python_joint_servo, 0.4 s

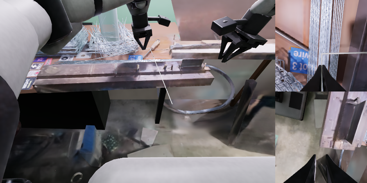R joints -101 69 -86 -99 25 3 -76, 445 -222 130, 2 24 -97, 97 25 8, 15. L joints -82 15 -60 -66 4 47 -82, 603 29 84, 2 -15 -99, -99 -12 0, 2. Torso joints 699. Base. Camera 64 59 369, 70 -1 -72, -1 -100 0
right.servo_j([-1.760, 1.200, -1.493, -1.736, 0.433, 0.048, -1.323])
right.gripper.move(0.015)
left.servo_j([-1.430, 0.253, -1.047, -1.146, 0.066, 0.823, -1.427])
left.gripper.move(0.002)
torso.move(0.699)
base.move(0.000, 0.000, 0.000)

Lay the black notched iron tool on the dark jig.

right.servo_j([-1.653, 1.041, -1.362, -1.517, 0.250, 0.226, -1.439])
right.gripper.move(0.039)
left.servo_j([-1.437, 0.241, -1.090, -1.116, 0.113, 0.800, -1.394])
left.gripper.move(0.000)
